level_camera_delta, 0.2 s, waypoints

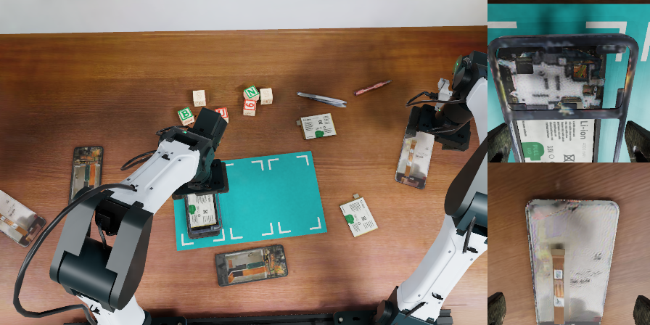R 437 849 378, 0 100 0, 94 0 -33, 84. L -81 865 263, 1 100 2, 99 -2 15, 73. Camera 907, 1 94 35, 100 -1 0

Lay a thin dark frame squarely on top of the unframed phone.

R500499500500500499501 L493510493497499501493
